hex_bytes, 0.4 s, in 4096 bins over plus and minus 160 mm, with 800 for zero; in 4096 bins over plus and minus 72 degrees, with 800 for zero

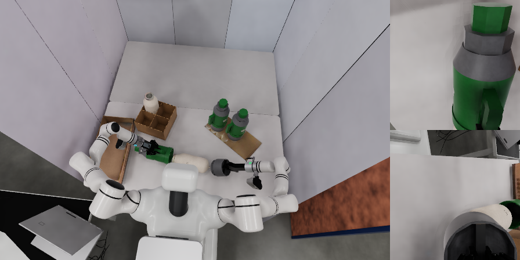R 201 1251 403, -74 65 19, -62 -76 18, 13. L -183 1231 493, 59 81 -2, 24 -16 96, 16. Camera 1354, 2 89 46, 100 -2 0

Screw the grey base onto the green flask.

7F0842855800800800FFF74D8048307FE7FE802FFF
